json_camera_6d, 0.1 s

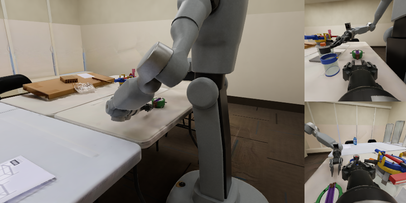R -108 -69 1130, -63 46 -62, -75 -18 63, 10. L -10 25 1080, 43 0 90, 89 13 -43, 31. Camera 371, 0 -96 -29
{"right": {"position": [-0.108, -0.069, 1.130], "rotation": [-0.176, -0.868, -0.463, -0.752, -0.185, 0.632], "gripper": 0.010}, "left": {"position": [-0.010, 0.025, 1.080], "rotation": [0.117, -0.991, -0.060, 0.895, 0.131, -0.427], "gripper": 0.031}}

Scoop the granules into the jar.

{"right": {"position": [-0.108, -0.066, 1.129], "rotation": [-0.143, -0.860, -0.489, -0.759, -0.222, 0.612], "gripper": 0.000}, "left": {"position": [-0.011, 0.025, 1.080], "rotation": [0.116, -0.991, -0.060, 0.895, 0.130, -0.427], "gripper": 0.032}}
